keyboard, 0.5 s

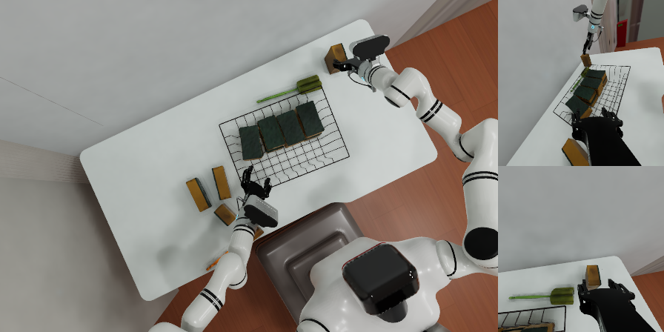R 310 1081 433, -17 82 55, 95 0 30, 61. L 26 1057 57, 20 63 75, 78 36 -52, 61. Camera 1225, 0 100 8, 100 0 0

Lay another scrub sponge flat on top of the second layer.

L> a26 r1 s36 k11 q16 l8
